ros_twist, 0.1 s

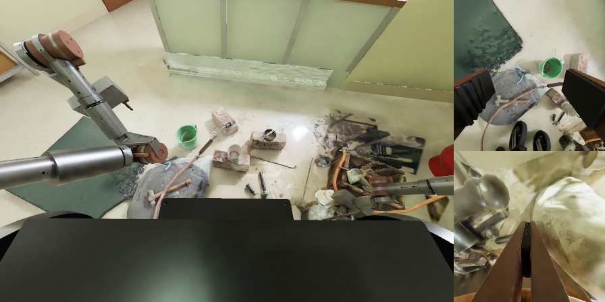R 291 -632 54, 10 -4 -99, 70 72 4, 0. L 589 442 465, 30 0 -95, 60 -77 19, 72. Base. Camera 154 -1 930, 48 0 -88, 1 -100 1

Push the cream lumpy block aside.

right_twist: {linear: {x: 0.008, y: -0.002, z: 0.002}, angular: {x: -0.04, y: 0.01, z: 0.00}}
right_gripper: {position: 0.000}
left_twist: {linear: {x: 0.000, y: 0.000, z: 0.000}, angular: {x: 0.00, y: 0.00, z: 0.00}}
left_gripper: {position: 0.072}
cmd_vel: {linear: {x: 0.000, y: 0.000}, angular: {z: 0.00}}
